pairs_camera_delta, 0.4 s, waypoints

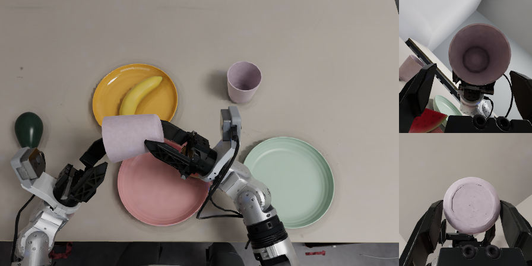R -76 1 517, -81 -48 -33, -5 -51 86, 60. L -158 33 533, 68 -69 -24, 16 46 -87, 82. Camera 685, 0 -37 -93

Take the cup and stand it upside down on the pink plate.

R: position x=+14 y=+45 z=+44 rotation rx=+12.8 ry=+24.0 rz=-17.0 grip=-14 | L: position x=+8 y=-47 z=+53 rotation rx=-8.1 ry=-29.3 rz=+4.7 grip=-16
